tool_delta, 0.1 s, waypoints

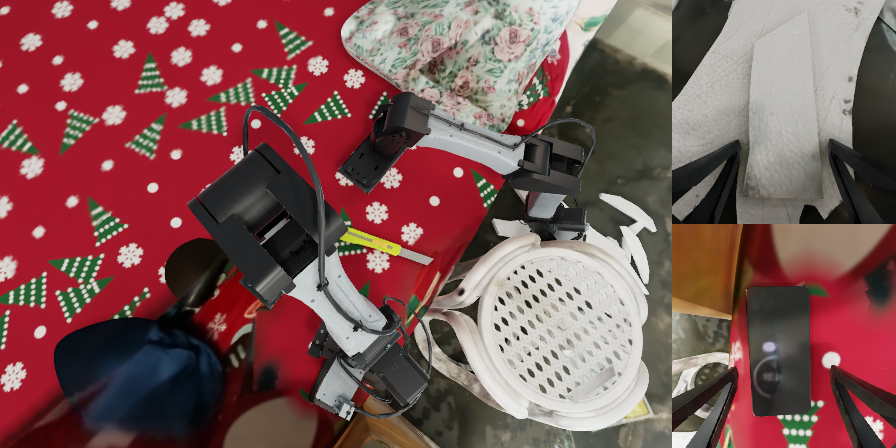R 17 735 -88, -18 93 -31, -90 -3 44, 98. L 628 1074 212, 53 83 -18, -31 0 -95, 93. Camera 1110, 0 97 24, 100 0 0

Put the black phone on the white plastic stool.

R493496522503501500501 L502500499500500500500
